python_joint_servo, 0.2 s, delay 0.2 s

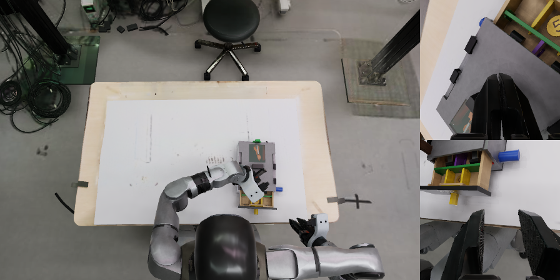R joints -9 -96 104 -15 102 -55 29, 107 -255 105, 64 39 -66, 11 -90 -43, 29. L joints -69 10 -74 28 14 -5 -46, 241 -143 99, -2 -61 -80, -47 71 -53, 0. Camera 65 38 1115, 31 -1 -95, -1 -100 1
right.servo_j([-0.154, -1.683, 1.817, -0.256, 1.788, -0.954, 0.507])
right.gripper.move(0.029)
left.servo_j([-1.206, 0.167, -1.294, 0.483, 0.247, -0.088, -0.794])
left.gripper.move(0.000)

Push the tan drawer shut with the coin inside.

right.servo_j([-0.203, -1.548, 1.810, -0.291, 1.826, -0.813, 0.492])
right.gripper.move(0.030)
left.servo_j([-1.204, 0.165, -1.300, 0.489, 0.253, -0.089, -0.792])
